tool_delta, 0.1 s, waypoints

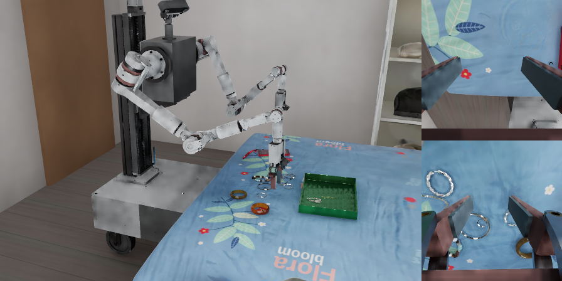R 279 819 1706, 2 100 -3, -52 -1 -85, 51. L 378 768 2365, -3 100 4, -37 2 -93, 78. Base. Head -26 50. Camera 888, 0 34 94, 100 0 0

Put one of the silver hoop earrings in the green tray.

R500500500500499500501 L501500501500500500500 B500500500 E501499
